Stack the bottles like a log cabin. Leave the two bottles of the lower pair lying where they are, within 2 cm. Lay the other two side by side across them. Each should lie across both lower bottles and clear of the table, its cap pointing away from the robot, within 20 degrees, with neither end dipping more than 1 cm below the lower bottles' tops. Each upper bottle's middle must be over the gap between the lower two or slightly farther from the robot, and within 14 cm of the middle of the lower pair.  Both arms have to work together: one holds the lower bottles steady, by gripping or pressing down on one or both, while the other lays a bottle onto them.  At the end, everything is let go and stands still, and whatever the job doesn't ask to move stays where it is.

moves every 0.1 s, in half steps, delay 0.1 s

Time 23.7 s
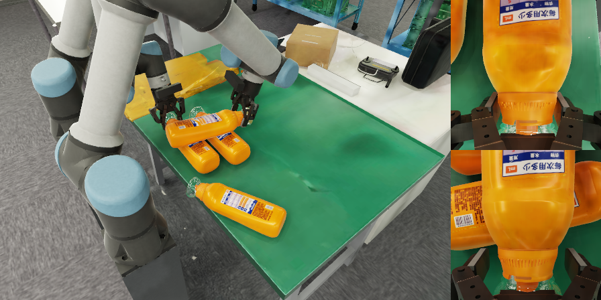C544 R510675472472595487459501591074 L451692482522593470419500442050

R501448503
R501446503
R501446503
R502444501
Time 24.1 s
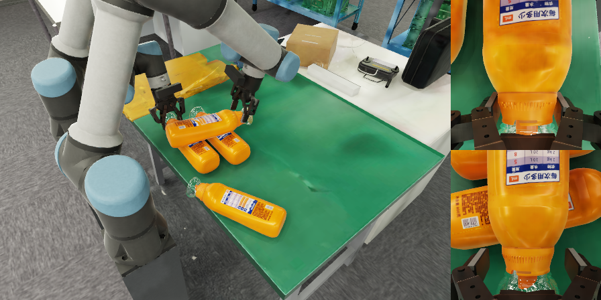C544 R510671472472595487459501591074 L451692482522593470419500442050

R502444501
R499444497
R497446493
R495448489
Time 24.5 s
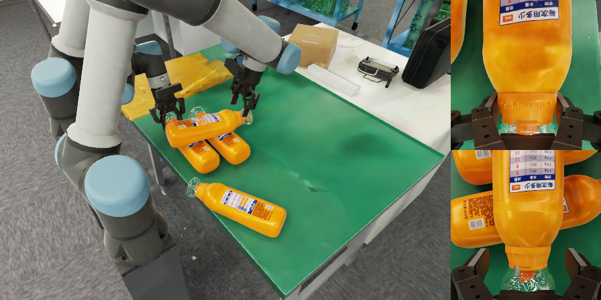C544 R510664472472595487459501591074 L451692482522593470419500442050

R494452481
R493456475
R490460469
R490470472
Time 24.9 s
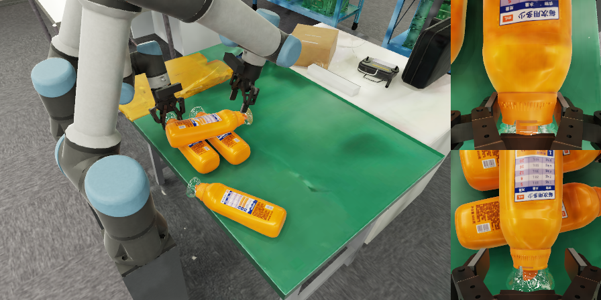C544 R509659470472595487459500591074 L451692482522593470419500442050

R491478477
R494486484
R495490487
R496492488
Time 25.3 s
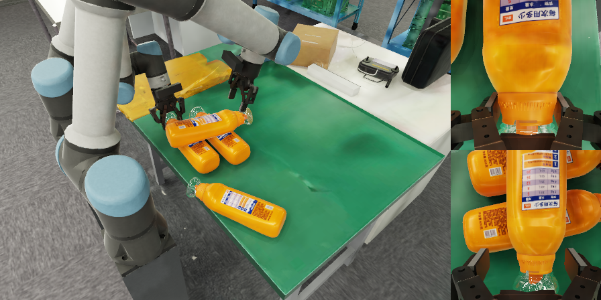C544 R508657468472595487459500591074 L451692482522593470419500442050

R498492489
R498492489
R498494489
R498494489
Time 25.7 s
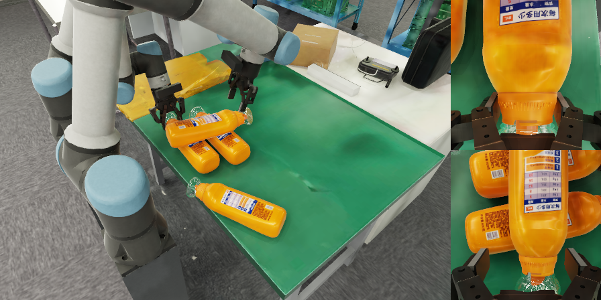C544 R508656467472595487459500591074 L451692482522593470419500442050

R497494491
R498494492
R499496494
R499496494
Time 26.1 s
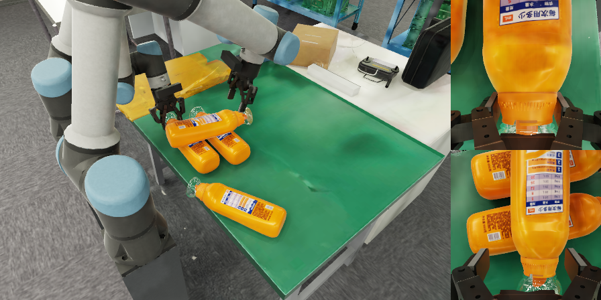C544 R507656466472595487459500591074 L451692482522593470419500442050

R501496496
R499498497
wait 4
R501500498
R501500496503498499500
R501502491504494501500
R503502485506488502500
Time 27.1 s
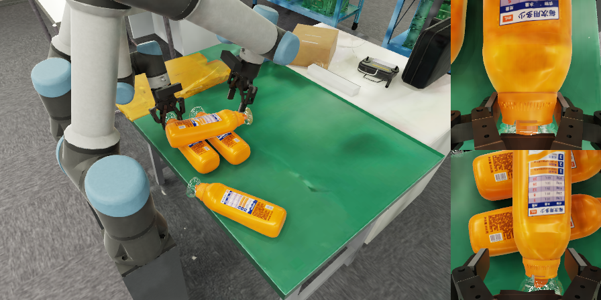C544 R507655465473595487459500591074 L451692482522593470419500442050

R502504479508482503500
R502506472509478504500
R502506465512472503500
R503508461514468505500
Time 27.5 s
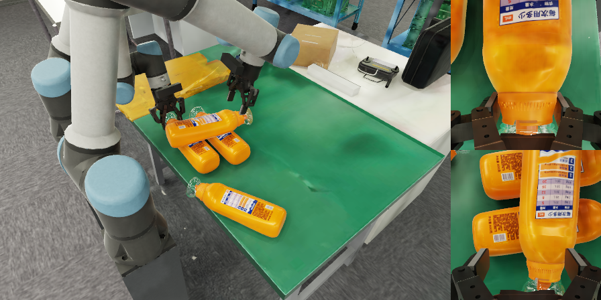C544 R508656462472595488452497588074 L451692482522593470419500442050

R502508455517462504500
R501510450518458505500
R500512444521454505500
R499514438523450506500
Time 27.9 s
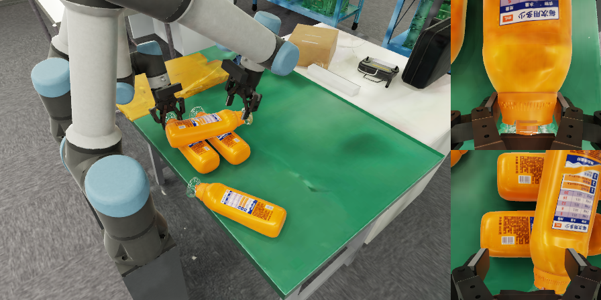C544 R508657456472595490438490578074 L451692482522593470419500442050

R496514434524446504500
R493516432525444505500
R491516428527440504500
R487518428527438504500
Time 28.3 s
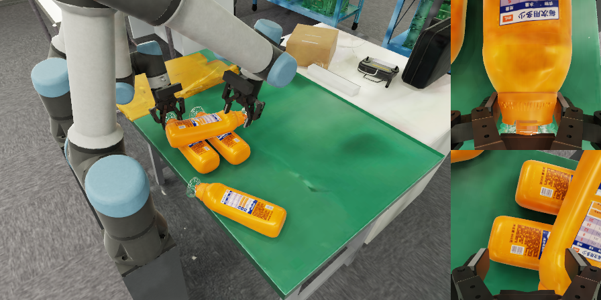C544 R507659449472596493425483564074 L451692482522593470419500442050

R485520427528436502500
R482520424529434503500
R479522425530432501500
R474522424530432501500
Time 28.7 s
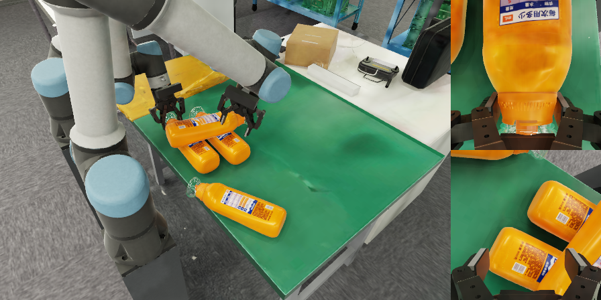C544 R505661439472596496410475535074 L451692482522593470419500442050

R472524425530430499500
R470526426530430499500
R467526429530430499500
R465526430529430496500
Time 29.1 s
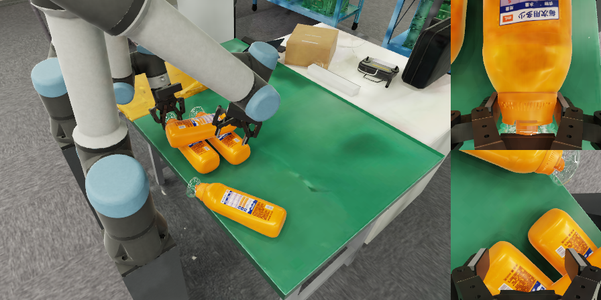C544 R502664429472596500404472505074 L451692482522593470419500442050

R461526432529430496500
R459528436528430495500
R457528439528430495500
R456528443528432495500
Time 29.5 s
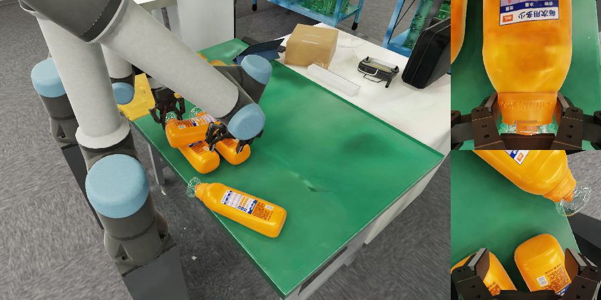C544 R497667421473596503407475473074 L451692482522593470419500442050

R457528446526434494500
R456528451526436494500
R457526453525438493500
R456526458523440491500
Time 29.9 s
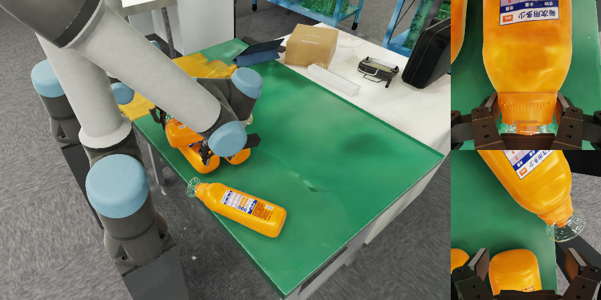C544 R492670415474596506416480449074 L451692482522593470419500442050

R458526462523444491500
R460524466520448492500
R463522470518452491500
R465520473517456492500
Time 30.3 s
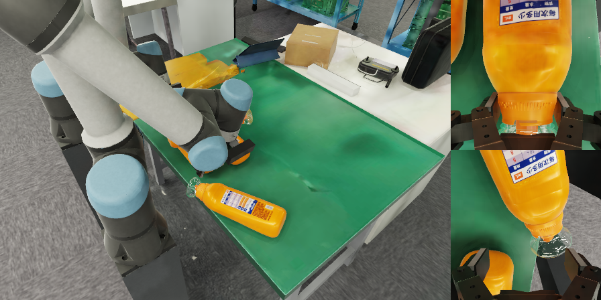C544 R487674409475596509432489427074 L451692482522593470419500442050

R467520477515458493500
R469518481515464493500
R474516485512468493500
R479512488511474495500
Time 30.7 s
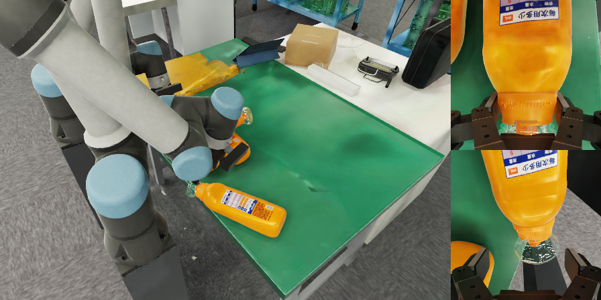C544 R482676406476597511445496417074 L451692482522593470419500442050

R484510491508480496500
R489506495507486497500
R492504497504490498500
hold
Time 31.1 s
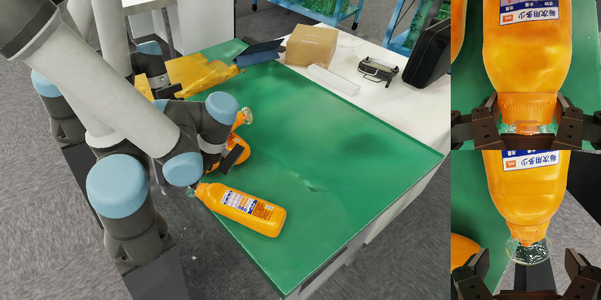C544 R480677405477597512452499412074 L451692482522593470419500442050

hold
hold
hold
hold
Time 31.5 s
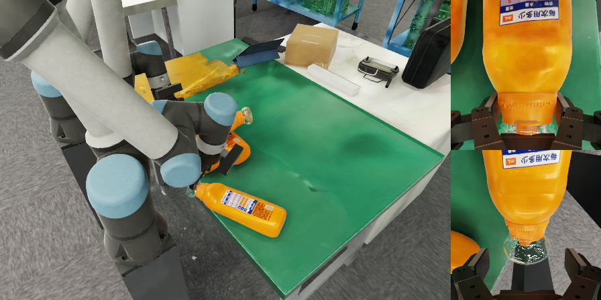C544 R480677405477597512453500412074 L451692482522593470419500442050

R503512499
R504524498
R505532496
R505536496
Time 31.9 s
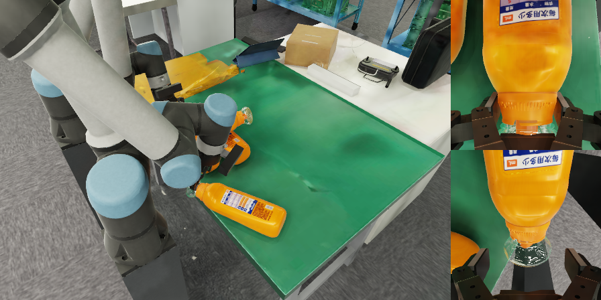C544 R480679405477597512453500412074 L451692482522593470419500442050

R503538495
R503536495
R502534497
R502532497
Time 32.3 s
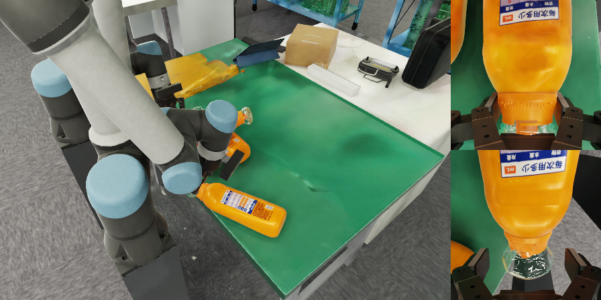C544 R481683405478597512453500412074 L451692482522593470419500442050

R502530497
R501528496
R499522497
R499520497
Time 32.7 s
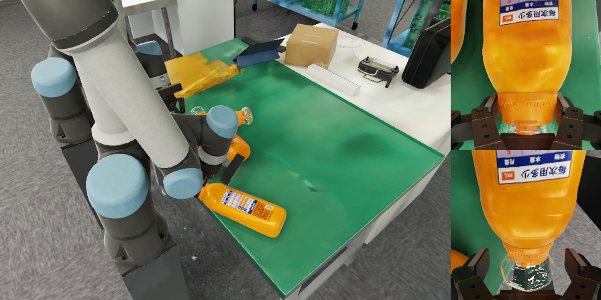C544 R481686404478597512453501412074 L451692482522593470419500442050

R499518497
R499518497
R499516497
R499516497
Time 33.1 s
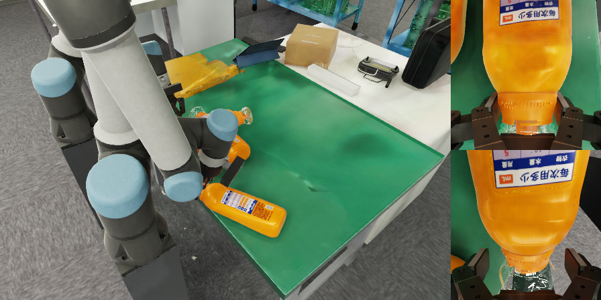C544 R482688404478597512453501412074 L451692482522593470419500442050

R499514497
R499514497
R499512497
R499510497
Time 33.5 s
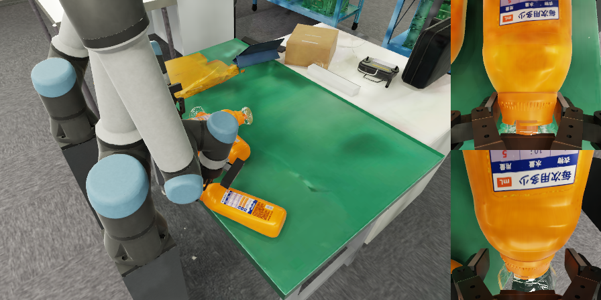C544 R482690404478597512453501412074 L451692482522593470419500442050

R501510498
R501510498
R501510498
R499510497
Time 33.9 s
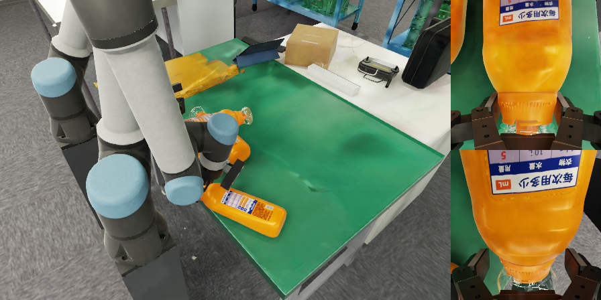C544 R482691404477597512453501412074 L451692482522593470419500442050

R499510497
R499510497
R499510497
R499510497
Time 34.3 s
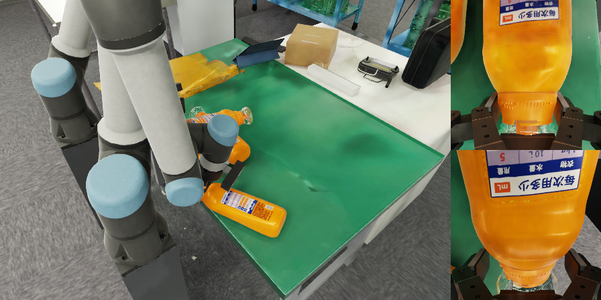C544 R482692404478597512453501412074 L451692482522593470419500442050

R498508499
R498506499499500502460
R498504499499500502460
R498502499499500502460
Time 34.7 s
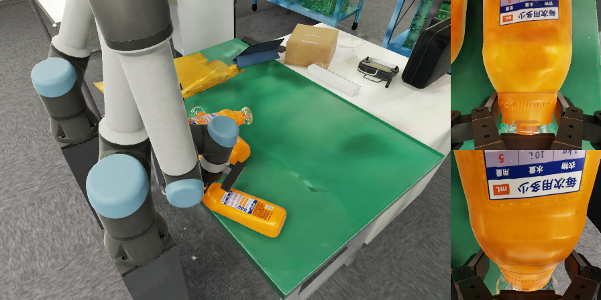C544 R482693404477597512453500412074 L451692482522593470419500442050

hold
R500502500500500500460
R500502500500500500460
R500502500500500500460
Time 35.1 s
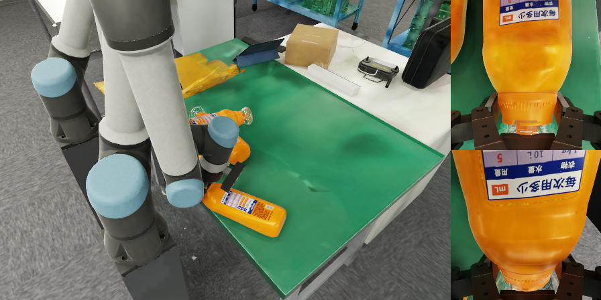C544 R482693404477597512453500412051 L451692482522593470419500442050

R500500500500500500460
R500500500500500500460
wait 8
R501488498
R501476498
R501464498
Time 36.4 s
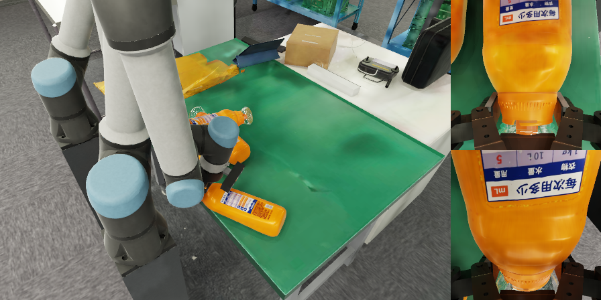C544 R481692404477596512453500412051 L451692482522593470419500442050

R503456499
R503452499
R504450501
R504450501
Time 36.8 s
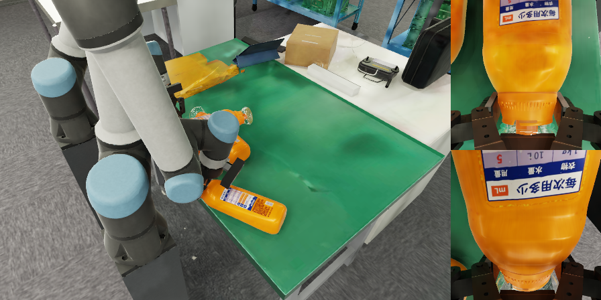C544 R481687404476596512453500412051 L451692482522593470419500442050

R504448501
R503448499
R503448499
R503448499
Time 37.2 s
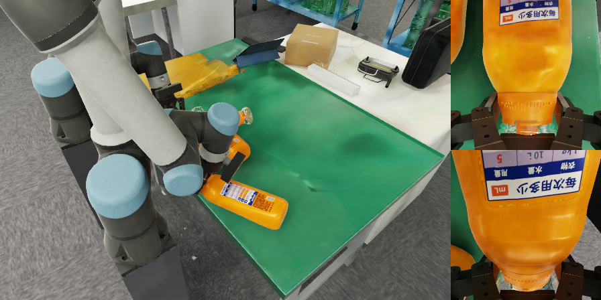C544 R481682404476596512453500412051 L451692482522593470419500442050

R503448499
R503448499
R504448501
R504448501
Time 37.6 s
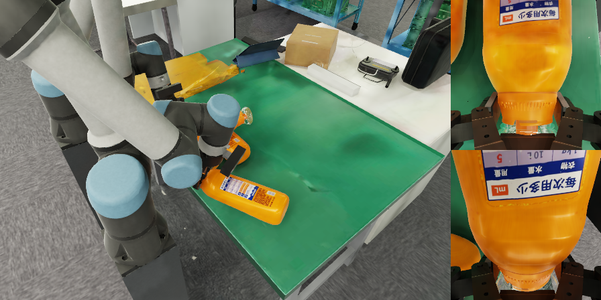C544 R481676404476596512453500412051 L451692482522593470419500442050

R504448501
R503460499
R502472501
R502484501
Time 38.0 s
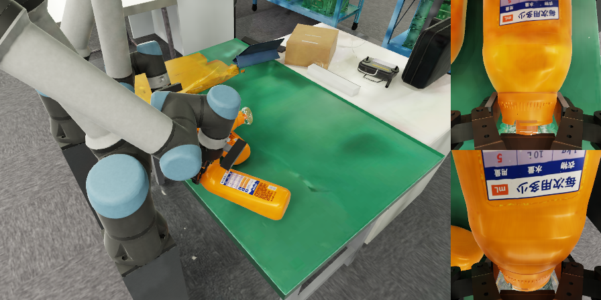C544 R481670404476596512453500412051 L451692482522593470419500442050

R503490499
R503494499
R503496499
R504496501
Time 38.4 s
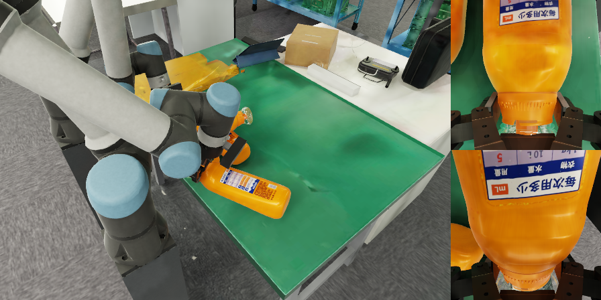C544 R481670404477596512453500412051 L451692482522593470419500442050

R502498501
hold
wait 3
R508500510500514500490
R516500519498526499490
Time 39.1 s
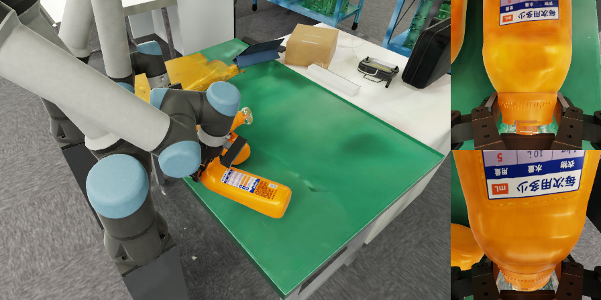C544 R482669404477597512453500412051 L451692482522593470419500442050

R519500522500530500490
R522500527500538500490
R527502531500544500490
R524502529500538500490
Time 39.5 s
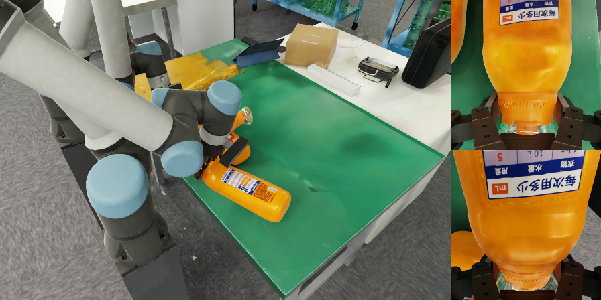C544 R484669407479597515441500419051 L451692482522593470419500442050

R526502530499542502490
R526500533499544502490
R523500530499540502490
R525500531500542500490
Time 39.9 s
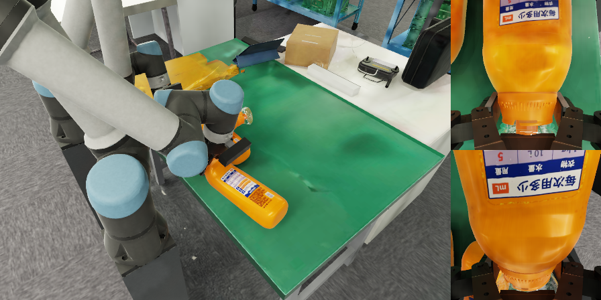C544 R487669410482597518427499431051 L451692482522593470419500442050

R528500534500546500490
R524500529500540500490
R526500533500542500490
R526500533500544500490
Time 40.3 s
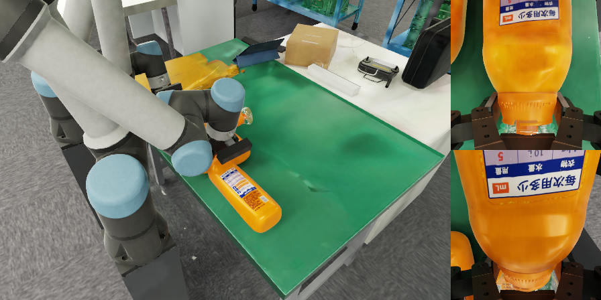C544 R491669414486597521416499445051 L451692482522593470419500442050

R523502530500540500490
R525502531500542500490
R526502533499546502490
R524500529499540502490
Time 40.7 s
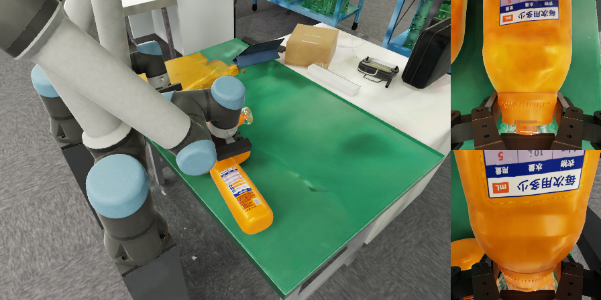C544 R494669417489597523408499461051 L451692482522593470419500442050

R525500531499542502490
R528500534500544500490
R523500530500540500490
R525502531498542499490
